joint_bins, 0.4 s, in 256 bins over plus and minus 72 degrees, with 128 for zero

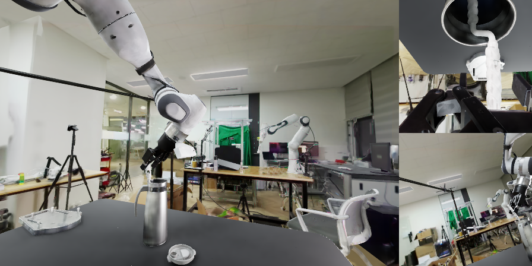R joints 16 27 -20 -106 57 112 -127, 614 132 288, -3 66 -75, -100 -3 1, 56. Camera 94 -334 383, 91 41 7, 41 -91 2

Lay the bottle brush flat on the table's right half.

128 128 128 128 128 128 128 171
